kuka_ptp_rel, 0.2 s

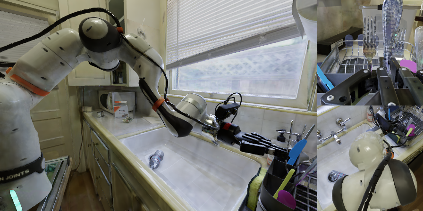R joints 7 43 -29 -97 -97 127 -37, 682 -401 376, 25 -96 -8, -97 -25 1, 10. Camera 240 -533 566, 44 88 -18, 90 -44 0

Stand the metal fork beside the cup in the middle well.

PTP_REL {A1 -0.60, A2 -0.26, A3 0.72, A4 -0.08, A5 -0.38, A6 -0.23, A7 0.13}
GRIP(0.0)
